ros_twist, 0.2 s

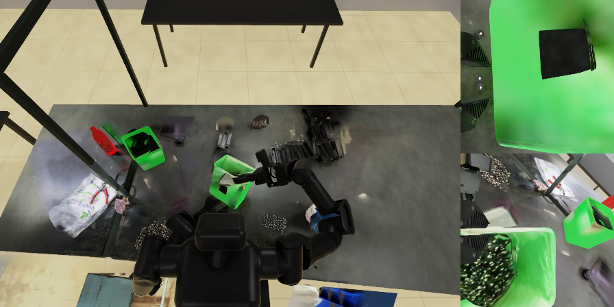R 397 -69 235, 13 78 -61, 71 -50 -50, 7. L 330 0 34, 55 -42 -72, -61 -79 0, 41. Camera -81 -28 1338, 49 -1 -87, -1 -100 1

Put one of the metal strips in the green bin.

right_twist: {linear: {x: 0.000, y: 0.004, z: 0.000}, angular: {x: 0.00, y: 0.00, z: 0.00}}
right_gripper: {position: 0.000}
left_twist: {linear: {x: 0.002, y: -0.003, z: -0.005}, angular: {x: 0.00, y: 0.00, z: 0.00}}
left_gripper: {position: 0.040}
